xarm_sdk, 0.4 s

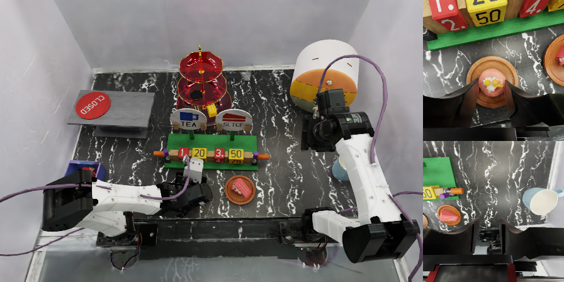R 220 -295 201, 45 -5 -89, -11 -99 0, 40. L 150 86 29, 72 -16 -68, -23 -97 -1, 46. Camera -189 3 940, 51 1 -86, -1 -100 -2
right.set_servo_cartesian([219.6, -295.3, 201.4, 179.9, -26.9, -6.4])
right.set_gripper_position(358)
left.set_servo_cartesian([150.1, 86.2, 28.5, -179.0, -47.3, -14.3])
left.set_gripper_position(417)

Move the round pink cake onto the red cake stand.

right.set_servo_cartesian([238.2, -401.6, 171.2, 179.9, -28.4, -28.2])
right.set_gripper_position(536)
left.set_servo_cartesian([171.2, 85.2, 130.6, -179.5, -47.6, -15.7])
left.set_gripper_position(364)
